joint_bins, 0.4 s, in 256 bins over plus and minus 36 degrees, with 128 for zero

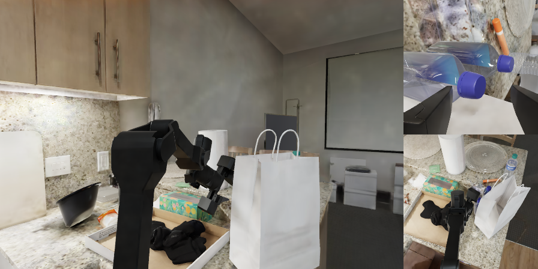R joints 20 102 75 -11 25 -68, 493 101 208, 82 -15 -56, 53 -17 83, 46. Camera -148 -246 443, 81 58 -6, 58 -81 -1

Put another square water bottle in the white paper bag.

129 126 118 136 128 118 135
